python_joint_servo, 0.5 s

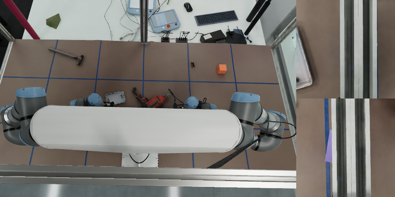R joints 23 -92 128 -83 105 -15, 259 -317 99, 0 0 -100, 100 -1 0, 43. L joints -22 -96 -126 -93 -105 16, 266 281 101, 0 0 -100, -100 2 0, 44. Camera -187 -30 1598, 36 -1 -93, 1 -100 2
right.servo_j([0.393, -1.598, 2.232, -1.451, 1.831, -0.259])
right.gripper.move(0.043)
left.servo_j([-0.382, -1.672, -2.194, -1.628, -1.828, 0.280])
left.gripper.move(0.044)

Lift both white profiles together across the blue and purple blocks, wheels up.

right.servo_j([0.373, -1.609, 2.240, -1.445, 1.816, -0.244])
right.gripper.move(0.004)
left.servo_j([-0.364, -1.657, -2.201, -1.638, -1.814, 0.266])
left.gripper.move(0.003)
